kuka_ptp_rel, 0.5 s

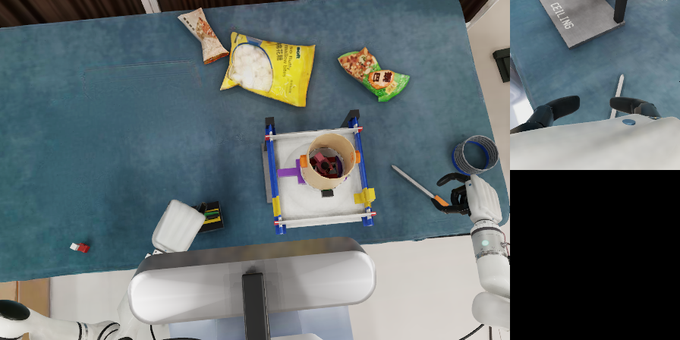R joints 10 -52 7 -105 -56 59 13, 329 -448 116, 35 62 -70, 86 -51 -2, 33, tips 1 98 121, -13 127 147, -18 69 92, -34 75 80, -50 77 69. L joints -37 -90 6 -107 77 80 66, 339 119 118, 31 -23 -92, 68 -63 38, 29, tips -1 97 119, 17 124 146, 21 69 88, 37 74 78, 53 78 69. Camera 199 -6 1119, 22 -3 -97, -11 -99 0

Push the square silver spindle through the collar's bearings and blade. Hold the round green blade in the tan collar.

R: PTP_REL {A1 -4.30, A2 -10.73, A3 -0.02, A4 10.33, A5 1.87, A6 3.97, A7 2.23}
R: GRIP(30.3)
L: PTP_REL {A1 0.90, A2 0.73, A3 -2.60, A4 -2.48, A5 -4.38, A6 -0.91, A7 -6.00}
L: GRIP(27.7)
